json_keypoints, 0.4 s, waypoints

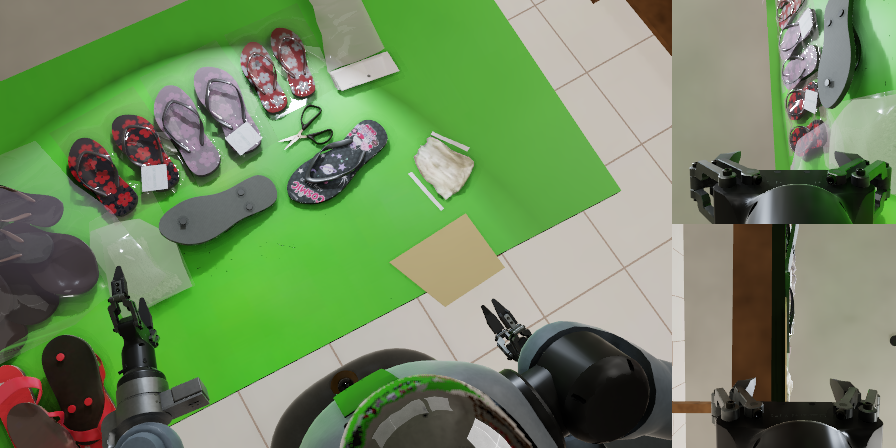R 117 -305 8, 100 4 1, -1 0 100, 80. L 446 228 179, 91 -21 -36, -35 8 -93, 102. Camera 119 30 1200, 23 -13 -96, -51 -86 0
{"right": {"points": [-3.0, -310.9, 6.7, 117.2, -305.3, -42.7, 116.5, -305.7, 57.7]}, "left": {"points": [337.1, 252.9, 221.6, 425.1, 232.8, 121.8, 467.5, 222.7, 235.8]}}

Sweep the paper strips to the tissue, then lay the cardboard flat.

{"right": {"points": [-21.2, -312.8, 12.4, 98.9, -307.9, -48.6, 98.4, -307.9, 74.5]}, "left": {"points": [337.3, 253.0, 221.7, 425.1, 233.0, 121.4, 467.8, 222.7, 236.3]}}
